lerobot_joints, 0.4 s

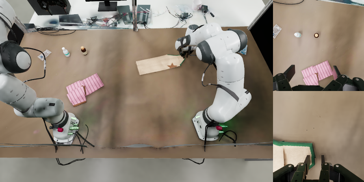R joints 35 35 -27 -116 15 148 -16, 599 -470 18, 3 -12 -99, 26 -96 13, 28. L joints 0 2 -6 -83 -1 89 -13, 574 470 500, 6 -3 -100, 11 -99 4, 88. Camera -267 -25 1099, 43 1 -90, -1 -100 -2
{"right_j1.pos": 34.8, "right_j2.pos": 35.3, "right_j3.pos": -27.0, "right_j4.pos": -116.1, "right_j5.pos": 14.9, "right_j6.pos": 148.1, "right_j7.pos": -16.4, "right_grip.pos": 32, "left_j1.pos": -0.4, "left_j2.pos": 2.2, "left_j3.pos": -5.5, "left_j4.pos": -83.3, "left_j5.pos": -1.4, "left_j6.pos": 89.0, "left_j7.pos": -12.5, "left_grip.pos": 100}

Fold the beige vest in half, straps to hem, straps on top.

{"right_j1.pos": 34.1, "right_j2.pos": 35.8, "right_j3.pos": -26.2, "right_j4.pos": -115.4, "right_j5.pos": 15.3, "right_j6.pos": 148.0, "right_j7.pos": -17.3, "right_grip.pos": 0, "left_j1.pos": -0.4, "left_j2.pos": 2.2, "left_j3.pos": -5.5, "left_j4.pos": -83.3, "left_j5.pos": -1.4, "left_j6.pos": 89.0, "left_j7.pos": -12.5, "left_grip.pos": 100}
